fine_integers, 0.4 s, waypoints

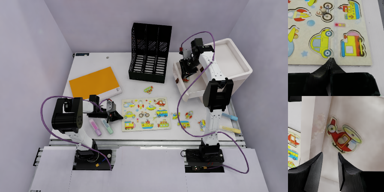R 457 -230 133, 25 32 -91, 40 -89 -20, 27. L 225 163 24, 6 -96 -29, -99 -9 11, 0. Camera -169 9 957, 51 2 -86, 0 -100 -2
45704,-22983,13320,-27797,-5464,-4559,2724,22531,16308,2405,15298,-12872,10242,0

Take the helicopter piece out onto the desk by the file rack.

47666,-23827,13898,-27968,-4839,-6653,2674,22114,16767,1465,15830,-13010,9787,0
